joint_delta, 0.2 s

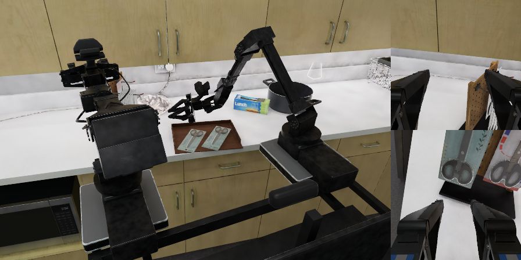R joints 18 43 19 118 61 -169, 446 13 167, 34 91 -23, 93 -29 24, 32. L joints 4 -55 68 0 -16 1, 294 312 466, 100 7 5, 7 -100 0, 65. Camera -591 313 747, 79 -32 -53, -37 -93 0

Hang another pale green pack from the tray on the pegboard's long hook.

R446462524349462518502
